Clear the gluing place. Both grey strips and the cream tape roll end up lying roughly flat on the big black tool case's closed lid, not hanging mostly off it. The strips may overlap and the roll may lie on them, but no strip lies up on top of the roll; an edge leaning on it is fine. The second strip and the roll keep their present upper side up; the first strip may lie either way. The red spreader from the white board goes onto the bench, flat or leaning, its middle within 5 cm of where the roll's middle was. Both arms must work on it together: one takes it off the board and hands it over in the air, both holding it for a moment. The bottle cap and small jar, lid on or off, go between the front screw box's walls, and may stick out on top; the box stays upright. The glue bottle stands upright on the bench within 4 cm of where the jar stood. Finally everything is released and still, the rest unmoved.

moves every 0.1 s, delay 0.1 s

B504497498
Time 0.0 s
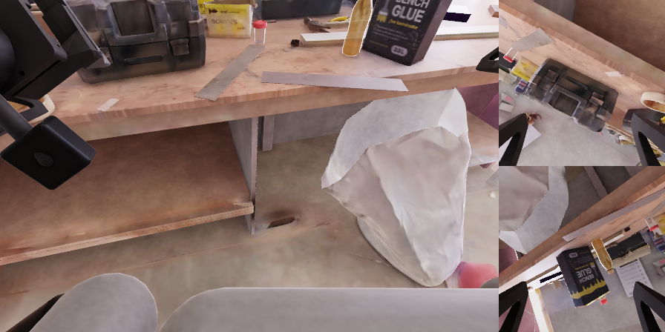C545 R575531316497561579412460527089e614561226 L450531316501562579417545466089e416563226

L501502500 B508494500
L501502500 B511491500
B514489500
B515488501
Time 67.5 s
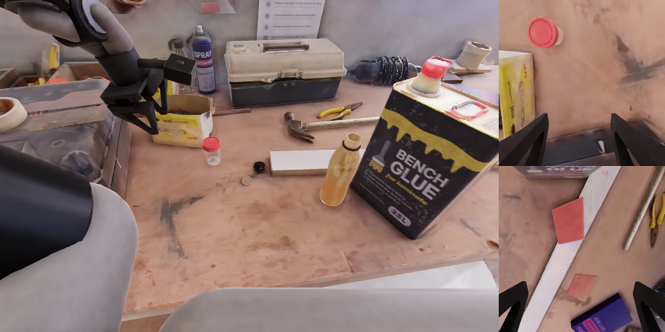C545 R616530355480598509452482586089e596484274 L463569350519598509491511401054e440480266

L519516502499501500500
L526516506
L531519506
L517515503e497511515
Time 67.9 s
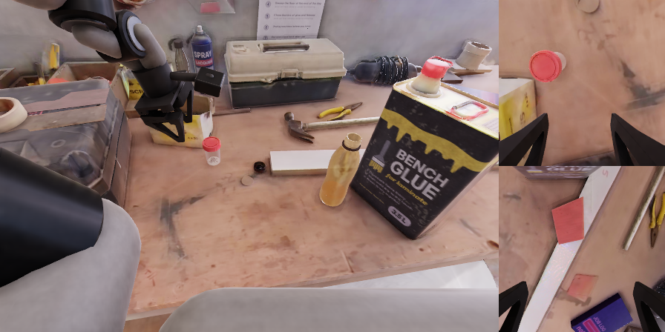C545 R616530355480598509452482586089e596484274 L474575352520598508489510401054e441483272

L518515503499500501500e496513516
L525515506499501500500
L530519506
L518515505e501513517
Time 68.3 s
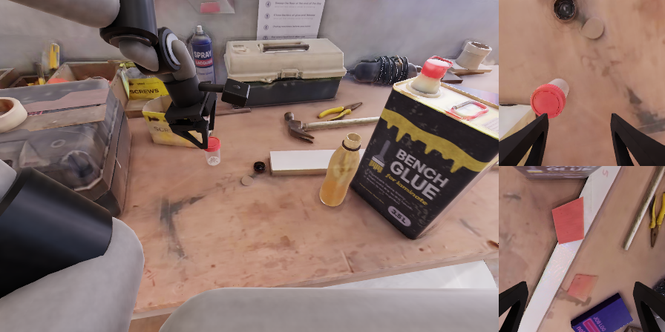C545 R616530355480598509452482586089e596484274 L484581353520598506488509401054e442487279

L518515504499500502500e500516518
L525516506499500502500
L530519505499501503500
L519516503e504517518
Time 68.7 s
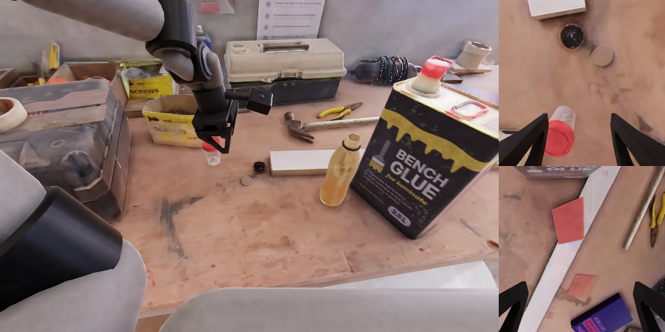C545 R616530355480598509452482586089e596484274 L494586356519598505487507401054e445492287

L517515505499501503500e500523518
L518516505
L519516504498502503500
L516514502499502503500
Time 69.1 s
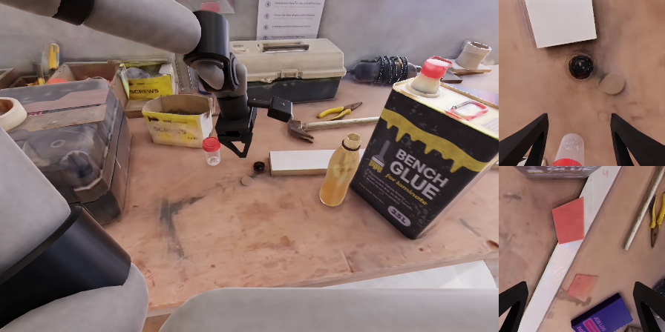C545 R616530355480598509452482586089e596484274 L503592358516599503486506401054e448499294

L512510503500501503500e500520512
L509509502499500503500e495523510
L505511501498500502500
L501509503499500503500
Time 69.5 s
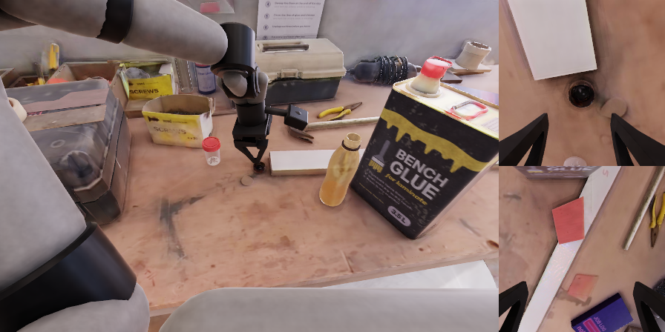C545 R616530355480598509452482586089e596484274 L509595358514599501484504401054e451505299

L502507501499502504500
L502506501500502503500e499515506
L503507502500501503500e496519506
L504509500498500502500
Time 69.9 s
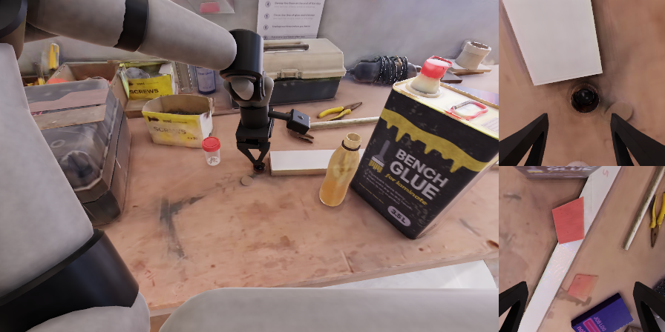C545 R616530355480598509452482586089e596484274 L511598358510599500482502402054e452508301

L500505502
L499502500
L498501501e498503500
L497501501e497503500
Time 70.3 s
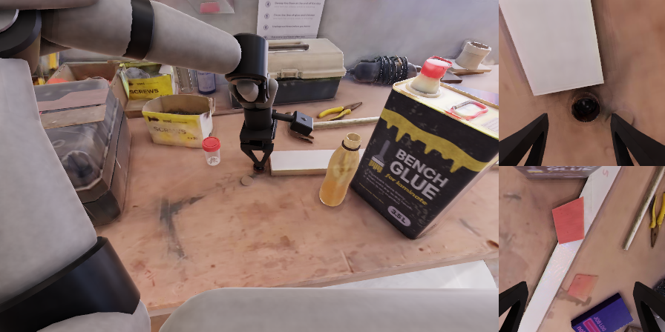C545 R616530355480598509452482586089e596484274 L511599359509600499483500401054e452511303

L498501500
hold
L499499502
hold
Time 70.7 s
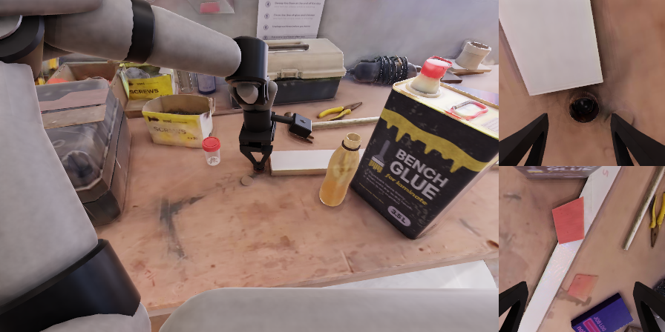C545 R616530355480598509452482586089e596484274 L511600358509600498483500401054e452512303

hold
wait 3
L503503499501501500500
L505506498
L505510499
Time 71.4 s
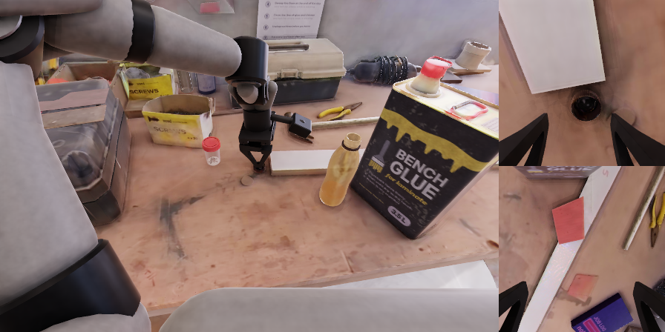C545 R616530355480598509452482586089e596484274 L511600359508600500483501402054e452512303

L502514499
L501515499e498514504
L500514500e498514504
L501509500499500499460
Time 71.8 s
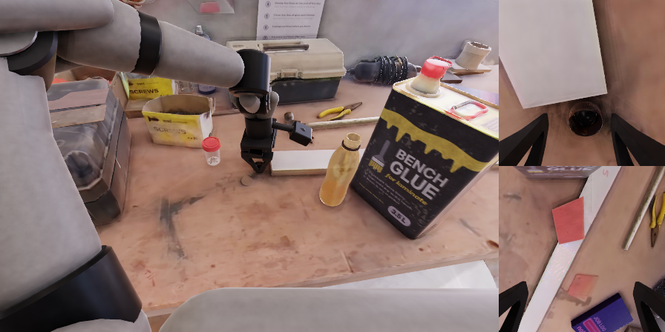C545 R616530355480598509452482586089e596484274 L512605358508600500482501402054e452515304

L501503501500500499460
L501499502501500500460
L501500500500500500472
L500500501500500500472
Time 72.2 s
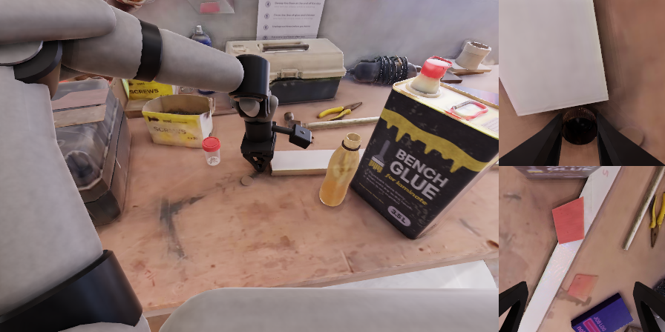C545 R616530355480598509452482586089e596484274 L512606358508600499482501402029e452517304

L500500500500500500472
L500491500
L500482500
L500476501
L501473500
L500483498
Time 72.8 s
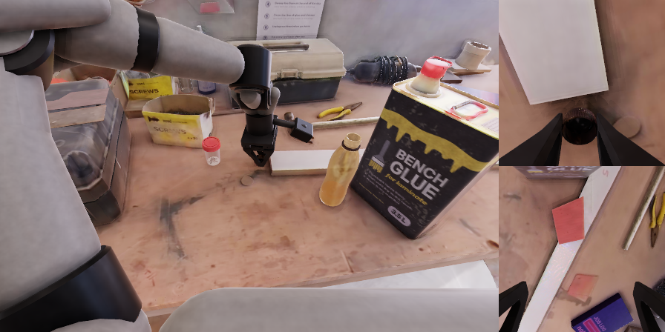C545 R616530355480598509452482586089e596484274 L512601359508600500481502402029e452515304

L500493497
L500499497
L500499497
L500499497
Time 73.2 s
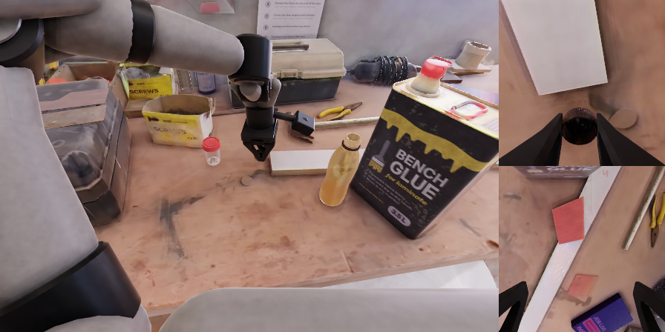C545 R616530355480598509452482586089e596484274 L512598359508600501481502402029e452513303

L500499498
hold
hold
hold
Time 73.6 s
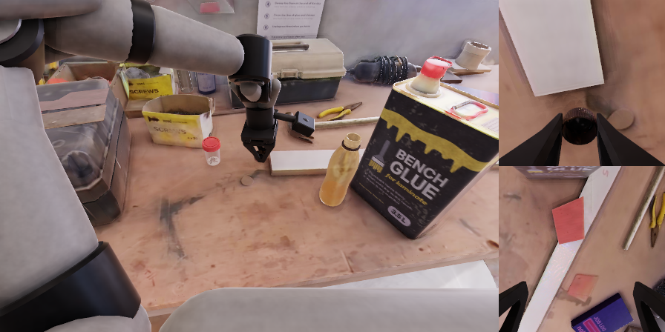C545 R616530355480598509452482586089e596484274 L512599359508600500482501402029e451513302

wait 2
L494491503504507500490
L488483505509513501490
L478474512512516502490
L470474516512515503490
L465473517511515504490e471497479
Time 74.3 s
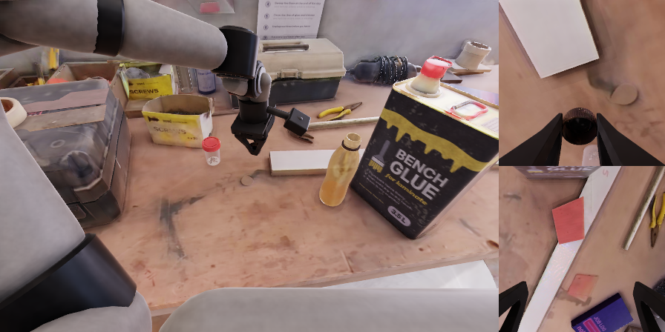C545 R616530355480598509452482586089e596484274 L507592360507599509464511407029e445509298

L465473517510515504490e471501479
L464475517510514505490
L465476517510515506490
L469476517509516507490
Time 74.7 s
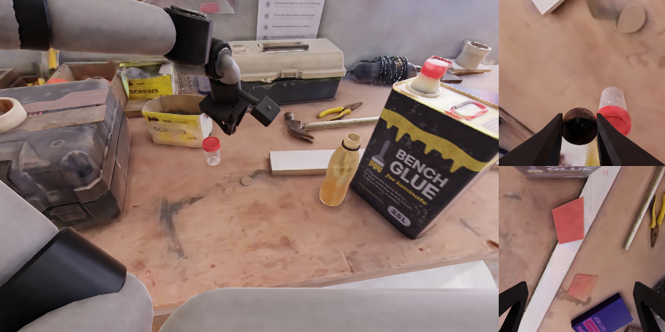C545 R616530355480598509452482586089e596484274 L493583367503598522444520419029e435508290

L469478517509515507490
L481487511506509505490
L482488512505508505490
L478487516506513508490
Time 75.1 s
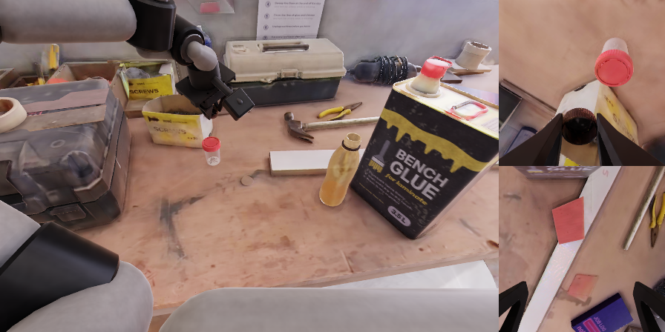C545 R616530355480598509452482586089e596484274 L483576371500595531429522433029e430508285

L472488520507515509490
L473489521507515508490
L473494522506516508490
L472498523505516508490
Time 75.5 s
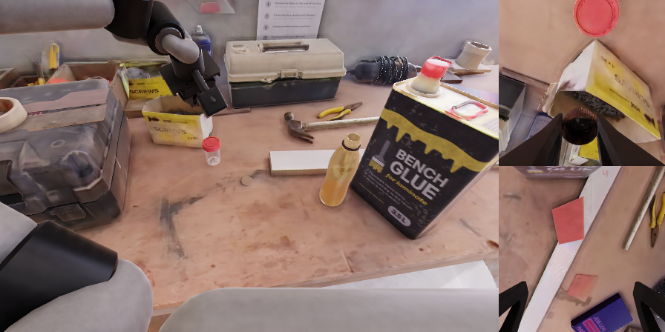C545 R616530355480598509452482586089e596484274 L473572378495592539414516452029e430508285

L471505523504515508490e502509509
L472513521502515508490e504512513
L481514514500511505490
L482514514499511504490
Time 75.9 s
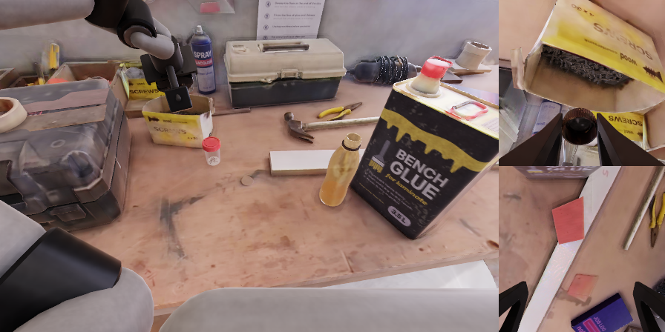C545 R616530355480598509452482586089e596484274 L462572387494589545405509471029e430511287

L478517517499514505490
L479517513499510504490
L489522505498509503490
L493522504497511503490
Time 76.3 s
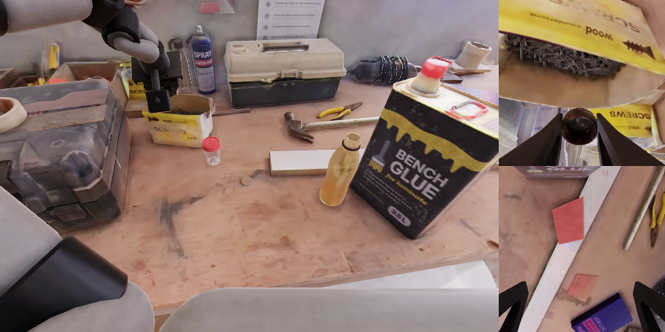C545 R616530355480598509452482586089e596484274 L454577393496589546401503486029e433514292

L494524503498507502490
L498522500
L501520498
L501513498
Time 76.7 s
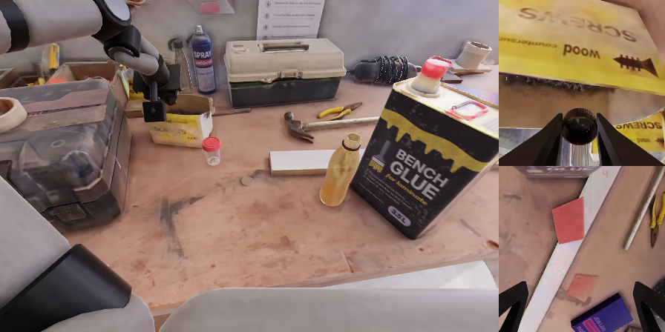C545 R616530355480598509452482586089e596484274 L452584394497589545400500493029e435517295

L500510499e503497503
L500510500e504496503
L500511498
L502506500
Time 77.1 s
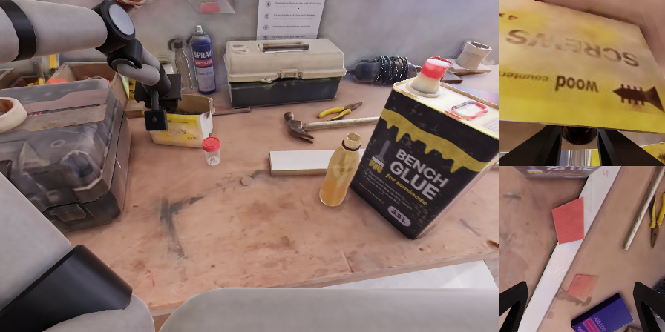C545 R616530355480598509452482586089e596484274 L452589393497590544400501492029e435518295

L501508500
L500509500
L501509499
L501506499499501500514
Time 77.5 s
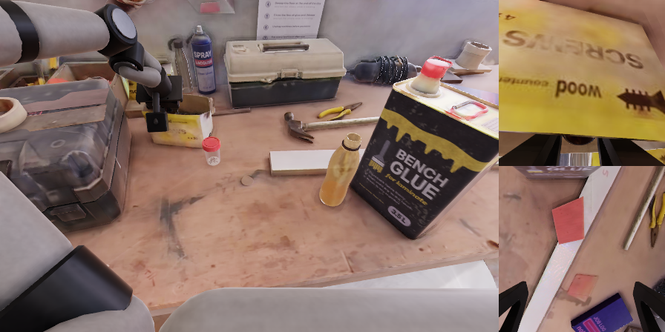C545 R616530355480598509452482586089e596484274 L452590394497589545400501492029e435518295

L500504499499501500514
L500503499499501500513
L500503499
L500503499
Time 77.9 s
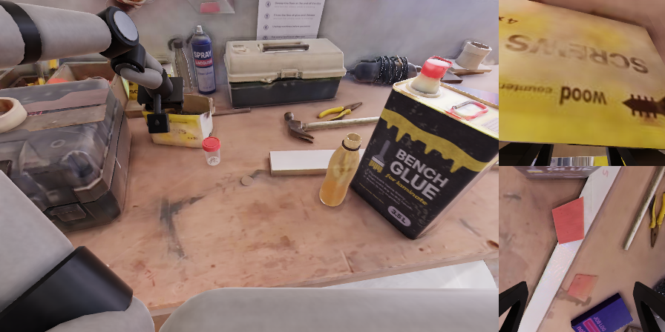C545 R616530355480598509452482586089e596484274 L453590394498589545400501493041e435519296

L500502499
L500502499
L500502499
L500502499
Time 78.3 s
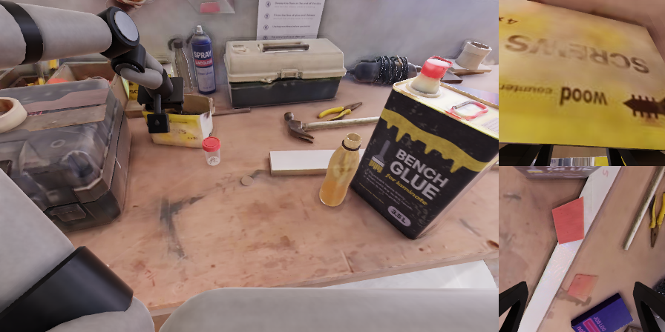C545 R616530355480598509452482586089e596484274 L453590394498589545400501494041e436518296

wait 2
L500484499
L500467499
L500457501
L500452505503499501500
L507464496503501501500
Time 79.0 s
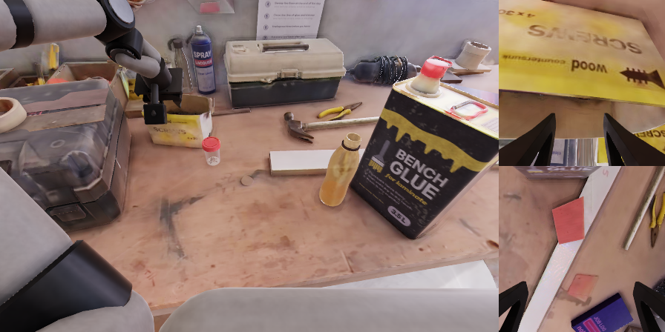C545 R616530355480598509452482586089e596484274 L454583393499591542400501495041e436515295

L515477487502502500500
L521486479502503500535
L524489477503503501534
L525487477503503500521
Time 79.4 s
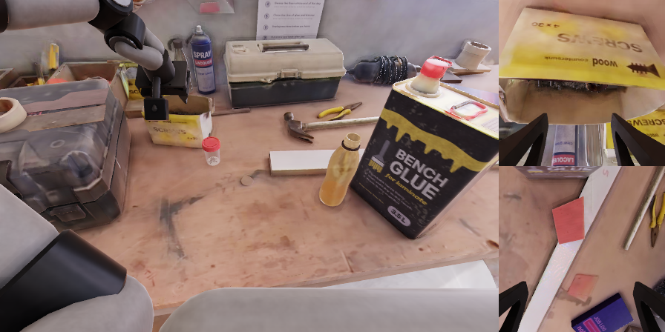C545 R616530355480598509452482586089e596484274 L459578386499590543400499499063e433511290

L514487488e490501488
L514492488502502500500e491504490
L519500482502505501500
L523507476500506500500
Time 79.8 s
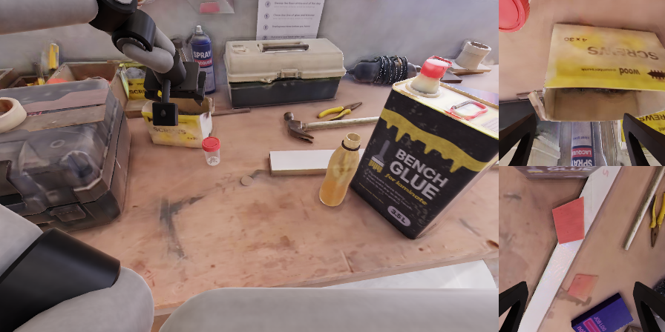C545 R616530355480598509452482586089e596484274 L467576379501589545400499504074e429512285

L520506482501505500500
L516505488501504500500
L515506489501505500500
L512505491501504500500
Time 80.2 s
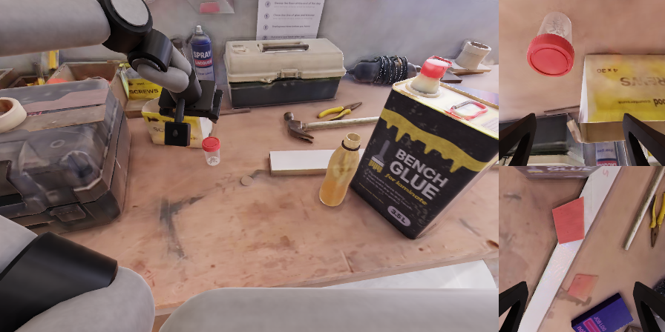C545 R616530355480598509452482586089e596484274 L476581370505590543401499513074e426513283

L510502494
L507501497501502500500
L505501498501503500500
L504502499501503500500
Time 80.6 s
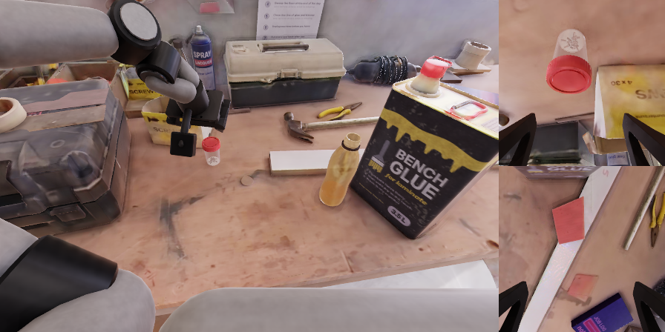C545 R616530355480598509452482586089e596484274 L479584368507590543401499517074e426515283

L505502498501503499500
L505501499501503499500
L505501498501503499500
L504500499
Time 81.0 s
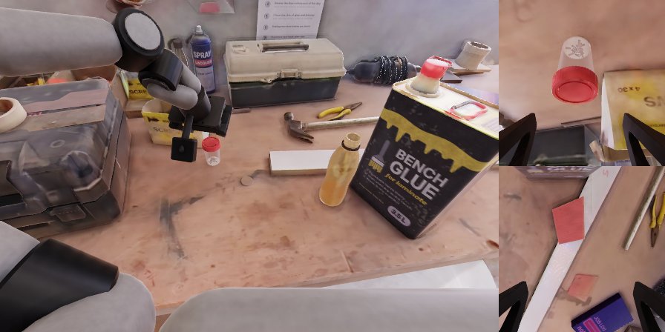C545 R616530355480598509452482586089e596484274 L481587367509590542402500521074e426516284

L503498500
L501496501
L501494502
L501495502
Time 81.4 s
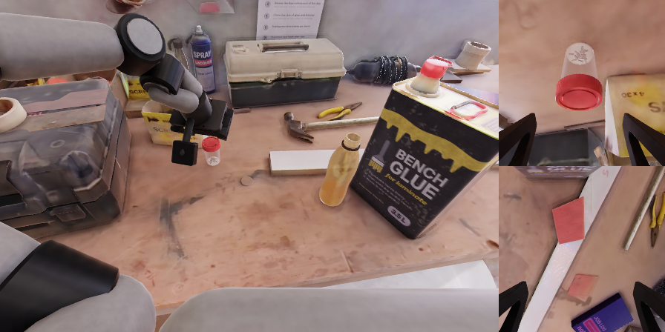C545 R616530355480598509452482586089e596484274 L481588366510590542403500522074e426517284

L501495503
L501494503
L500495502
L500496502
L500497501
L500498500
hold
L500498501
L500498501
L500498501
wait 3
L502505499
L504510498500501501500
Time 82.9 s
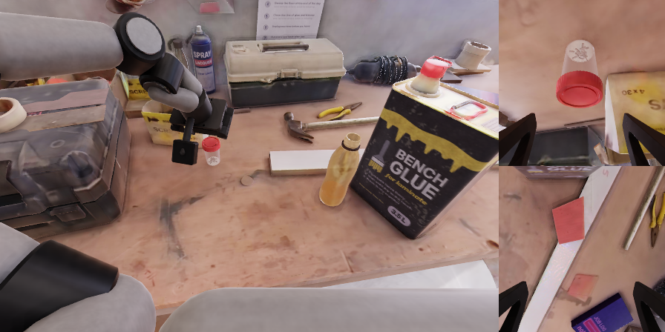C545 R616530355480598509452482586089e596484274 L481587366510590543402500522074e425517283

L503515497
L501519496
L501519496
L501519496
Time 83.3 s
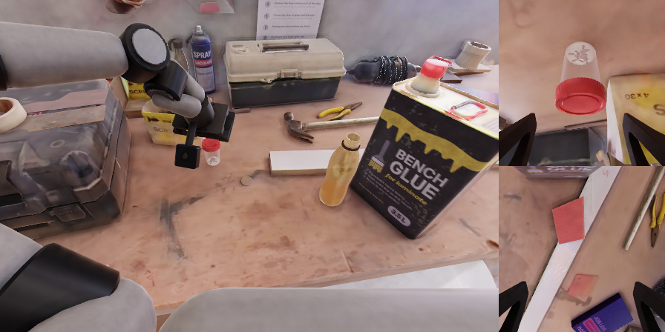C545 R616530355480598509452482586089e596484274 L482590367509589544403499523074e426518284

L500519496
L500519496e503497505
L501513496498500500460e504495504
L500506497498500501460
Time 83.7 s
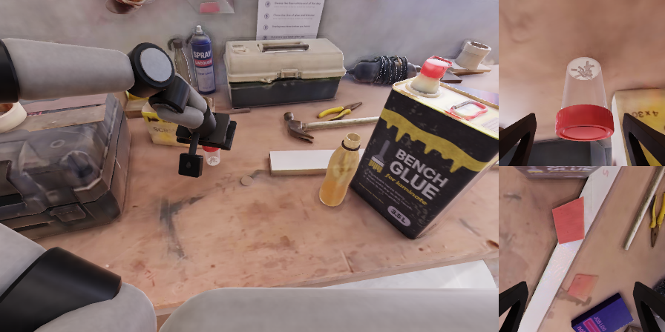C545 R616530355480598509452482586089e596484274 L482597366510589544403500523068e426519285

L501499500500500500460
L500501499499500500460
L500501498499500500460
L500501498499500500460
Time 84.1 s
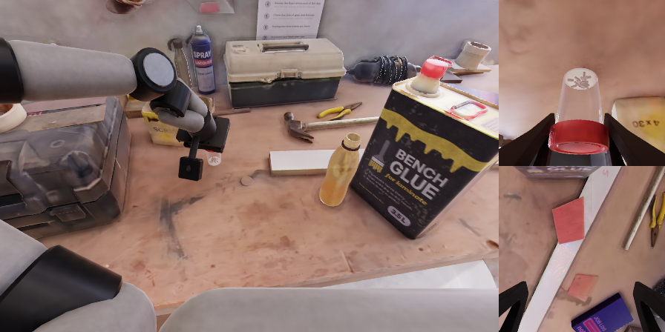C545 R616530355480598509452482586089e596484274 L482598366510590543403499523042e426519286

L500492499
L499483499
L500475501
L500474502
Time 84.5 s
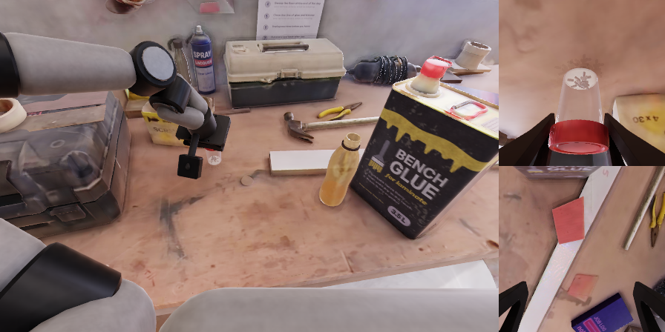C545 R616530355480598509452482586089e596484274 L483595365510590541403500524042e427517285

L498483502
L498492502
L498498501
L498499501
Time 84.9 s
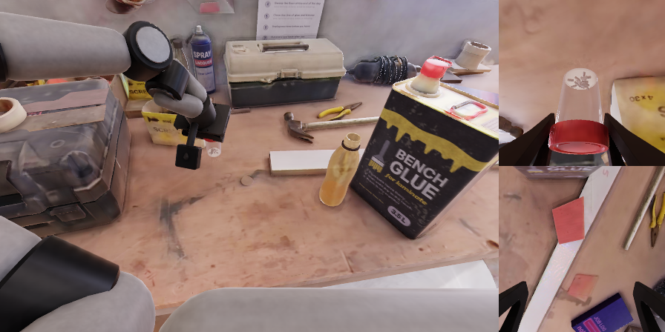C545 R616530355480598509452482586089e596484274 L483590365510590542403499524042e427515285

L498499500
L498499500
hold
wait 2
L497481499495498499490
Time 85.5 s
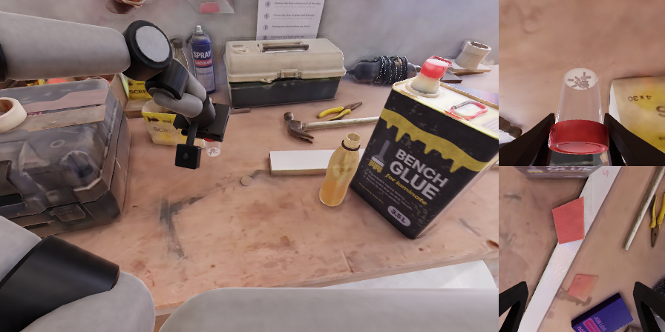C545 R616530355480598509452482586089e596484274 L483590366509590542403499524042e427514284

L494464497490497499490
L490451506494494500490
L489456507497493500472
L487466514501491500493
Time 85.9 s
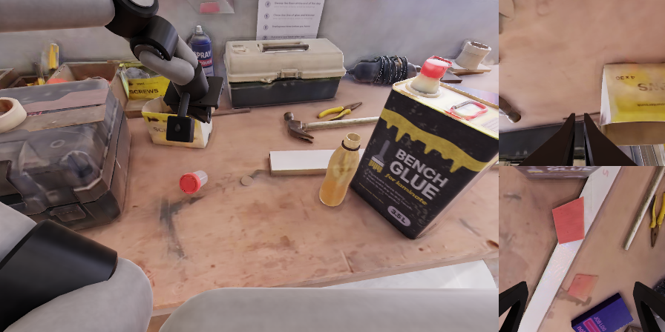C545 R616530355480598509452482586089e596484274 L480575366510593534402504517004e430507284

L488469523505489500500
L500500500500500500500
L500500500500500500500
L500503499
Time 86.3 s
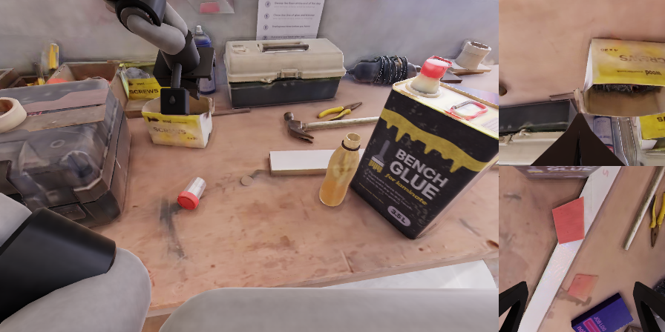C545 R616530355480598509452482586089e596484274 L477567370507593537400504509000e432503283

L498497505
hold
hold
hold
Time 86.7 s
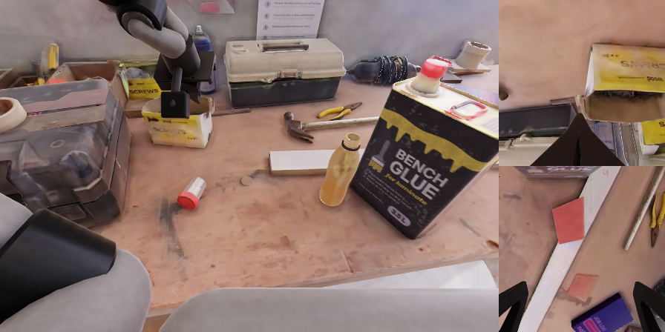C545 R616530355480598509452482586089e596484274 L477568370507593537400504509000e432503283

L499506489493503499540
L497513476485507498540
L498518469483511497540
L498520468484513496540
L497523469490516496528
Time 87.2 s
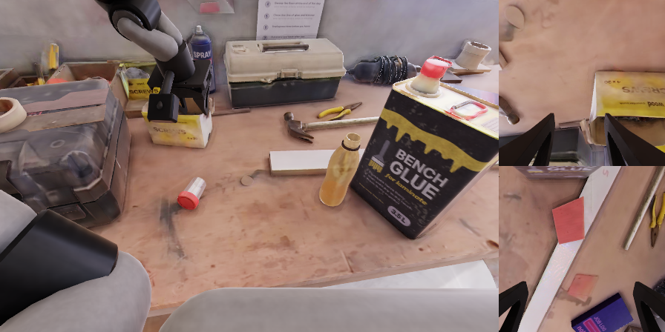C545 R616530355480598509452482586089e596484274 L476572361512597519402509518050e432505284

L497523473495518494514
L499523471504514494500
L498528469510509496500
L499518479508505497500
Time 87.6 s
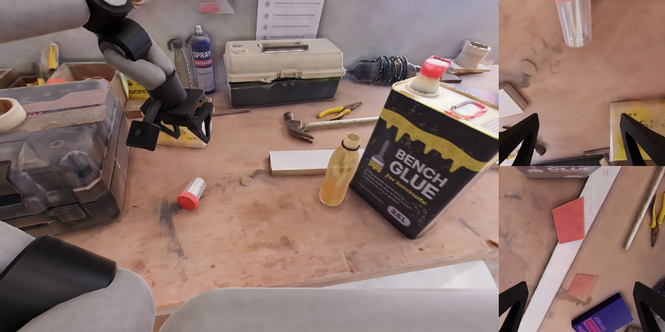C545 R616530355480598509452482586089e596484274 L475581350520597514409514539070e424516281

L498513485509499499500
L499514485510497501500
L501514481509497501500
L500512487508496501500
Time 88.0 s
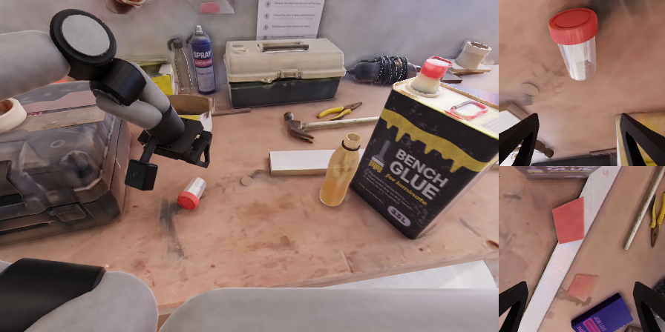C545 R616530355480598509452482586089e596484274 L475587343520594526409508540070e415528270

L500506492505498500500
L500507495503498500500
L500508497504496501500
L500510495504496502500
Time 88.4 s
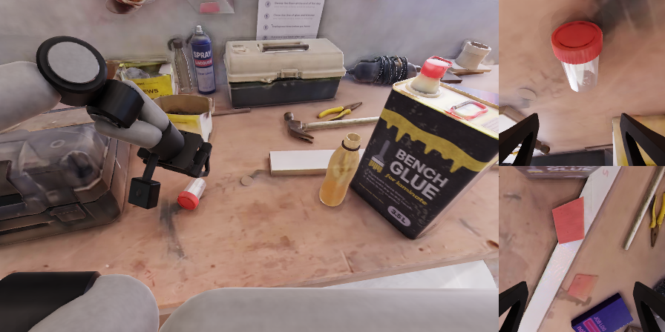C545 R616530355480598509452482586089e596484274 L475590340519592534407505537070e413535264

L500509495503497502500
L500507497503497501500
L501507496503497501500
L500508496503497502500
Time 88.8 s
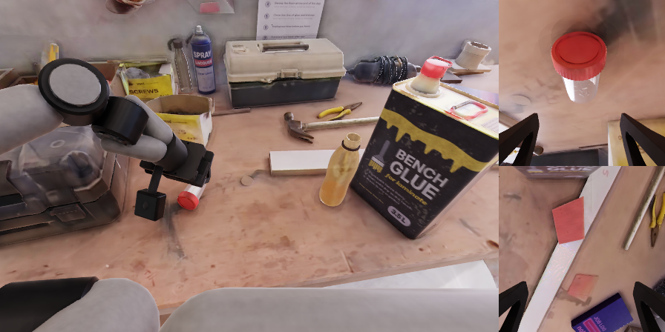C545 R616530355480598509452482586089e596484274 L475593339515591539405502532070e412538260

L500505498503499501500
L499502499
hold
L502501498
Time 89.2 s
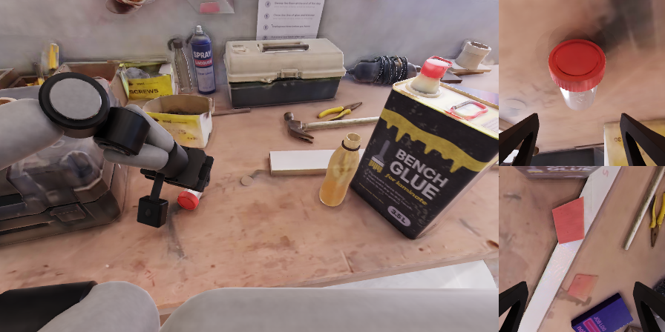C545 R616530355480598509452482586089e596484274 L474595338513590542404500530070e412541258

L502501498
L502501498
hold
hold
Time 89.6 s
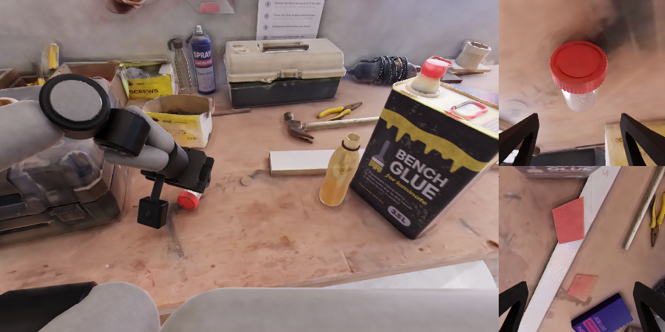C545 R616530355480598509452482586089e596484274 L474595338513590542405500530070e412541258

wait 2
L502505498499499500500
L503511496
L502515496
L500515498
